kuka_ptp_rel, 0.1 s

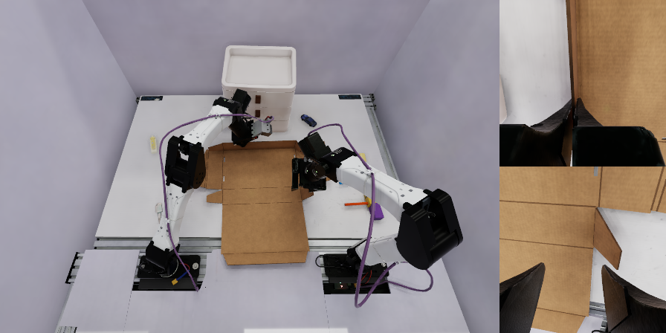R joints 30 82 56 -43 0 31, 247 -146 84, 32 16 -93, 0 -98 -17, 61. L joints -25 140 128 -63 19 62, 462 59 47, 8 -40 -91, -100 -3 -8, 3. Camera -117 27 853, 51 1 -86, 0 -100 -2

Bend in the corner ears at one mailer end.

R: PTP_REL {A1 0.03, A2 0.08, A3 -0.20, A4 0.08, A5 0.04, A6 0.03}
R: GRIP(59.6)
L: PTP_REL {A1 -0.15, A2 -0.05, A3 -0.07, A4 -0.02, A5 -0.06, A6 -0.11}
L: GRIP(0.0)
